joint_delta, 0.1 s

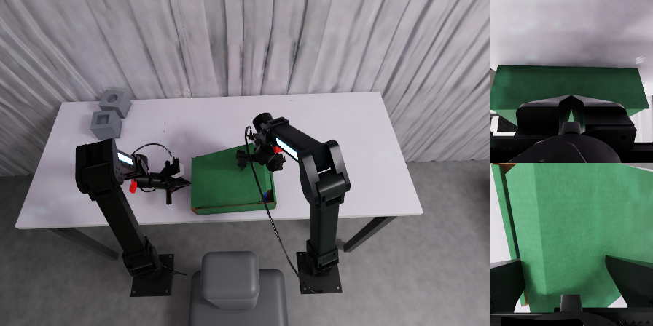R joints 20 111 75 -49 -18 19, 324 -66 124, -2 33 -95, -6 94 33, 84. L joints 14 121 53 -30 57 100, 306 175 54, 13 -85 -51, 99 15 0, 0. Camera -159 -43 1004, 50 1 -87, -1 -100 -2

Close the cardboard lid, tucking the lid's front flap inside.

R513512509489548509500 L498501503494502507500
